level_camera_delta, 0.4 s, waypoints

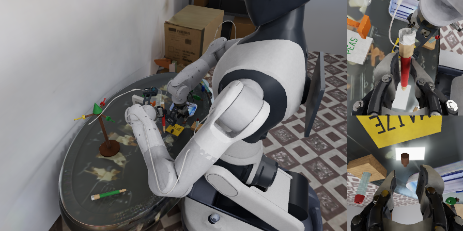R 59 907 932, 15 98 14, -67 -1 74, 32. L -56 743 810, 33 58 74, 94 -29 -19, 15. Camera 958, 0 69 72, 100 0 0

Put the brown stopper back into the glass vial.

R502535498500501500499 L500500500500500500485
